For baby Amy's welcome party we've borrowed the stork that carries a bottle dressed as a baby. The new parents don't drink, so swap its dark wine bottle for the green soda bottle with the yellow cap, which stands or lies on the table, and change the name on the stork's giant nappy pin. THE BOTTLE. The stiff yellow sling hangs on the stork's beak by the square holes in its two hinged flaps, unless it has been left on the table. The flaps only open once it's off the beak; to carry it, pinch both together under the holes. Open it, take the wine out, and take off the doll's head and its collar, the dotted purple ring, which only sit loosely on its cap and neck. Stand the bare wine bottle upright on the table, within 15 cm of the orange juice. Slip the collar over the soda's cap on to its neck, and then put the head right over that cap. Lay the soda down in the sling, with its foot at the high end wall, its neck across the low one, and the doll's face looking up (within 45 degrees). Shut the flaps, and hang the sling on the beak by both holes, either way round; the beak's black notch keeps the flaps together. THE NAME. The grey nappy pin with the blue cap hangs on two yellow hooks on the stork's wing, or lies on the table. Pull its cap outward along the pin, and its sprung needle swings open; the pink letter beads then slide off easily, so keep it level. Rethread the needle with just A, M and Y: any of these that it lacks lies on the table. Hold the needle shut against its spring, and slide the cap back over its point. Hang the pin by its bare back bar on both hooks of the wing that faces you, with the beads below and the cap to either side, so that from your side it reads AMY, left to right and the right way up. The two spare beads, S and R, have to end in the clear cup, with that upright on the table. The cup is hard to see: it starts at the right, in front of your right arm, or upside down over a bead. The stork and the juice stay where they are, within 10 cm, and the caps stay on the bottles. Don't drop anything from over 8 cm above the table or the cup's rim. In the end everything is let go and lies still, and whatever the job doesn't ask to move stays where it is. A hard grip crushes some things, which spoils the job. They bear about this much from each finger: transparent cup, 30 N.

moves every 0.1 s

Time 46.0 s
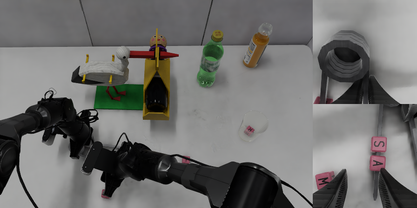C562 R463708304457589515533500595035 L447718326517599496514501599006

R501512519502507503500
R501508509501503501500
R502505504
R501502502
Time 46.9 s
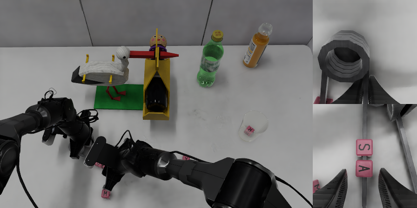C562 R463711307457588517537500593035 L447718326517599496514501599006

R492519504
R491516504501501501500
R492508504
R492504503
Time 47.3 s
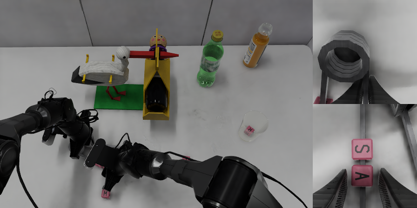C562 R462717308458589518538500593035 L447718326517599496514501599006

R494500502
R495498501
R496498500
R497497500
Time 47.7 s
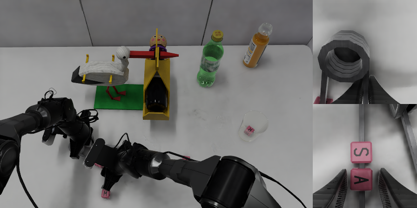C562 R461718309457589518538500592035 L447718326517599496514501599006

R497497499501499500475
R497498499501499500475
R497498499501499500487
R498499499500499500489
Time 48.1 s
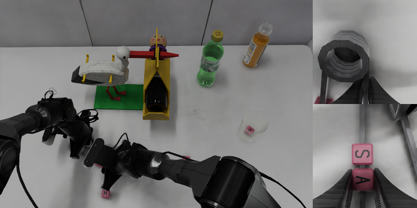C562 R461718309457588519538499593022 L447718326517599496514501599006

R499499500500500500489
R500499500500500500489
R511500495
R522501491
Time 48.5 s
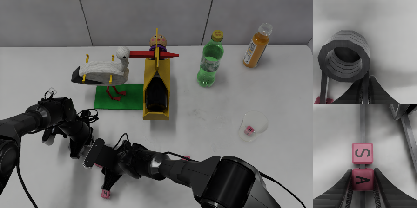C562 R462718308457588519538499593022 L447718326517599496514501599006

R531501487
R534500486
R535500485
R535501485
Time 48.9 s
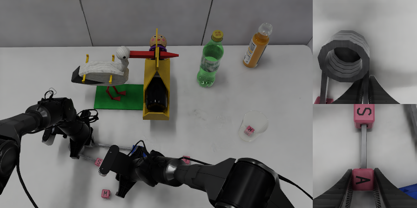C562 R472718304457588519537499593022 L447718326517599496514501599006

R531493486499497499490
R528485488500494498490
R528485488500486497490
R530490488499479496490
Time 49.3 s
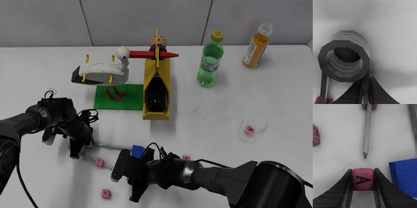C562 R480713301456588515527497596022 L447718326517599496514501599006

R532497486498474496490
R532499484497472498490
R530502483498472502490
R528504482497473504490
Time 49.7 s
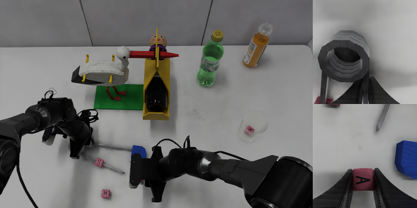C562 R489713298455589501497497600022 L447718326517599496514501599006

R518511486498482504490
R509516489497491503490
R504513492497497501490
R504510493497499500490
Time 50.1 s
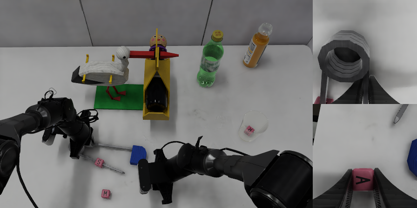C562 R491716296452587495485497599022 L447718326517599496514501599006

R505506494497500499515
R505504495498501499515
R506504495497501499510
R506505495
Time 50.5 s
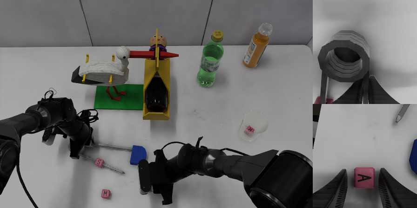C562 R492716296452587495485498599035 L447718326517599496514501599006

R504504496
R502502497
R501501497
R501500498
R500500498
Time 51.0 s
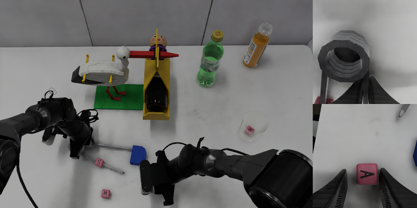C562 R492717295452588494486499599035 L447718326517599496514501599006

hold
hold
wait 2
R505491501
R510481501
